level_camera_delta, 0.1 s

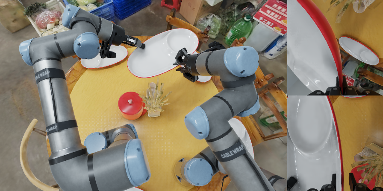R 141 598 394, -34 81 48, 46 59 -66, 24. L -7 602 503, 76 64 14, -58 55 60, 5. Camera 1074, 0 92 40, 100 0 0

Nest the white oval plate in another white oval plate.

R498505502500500500499 L500500500500500500495
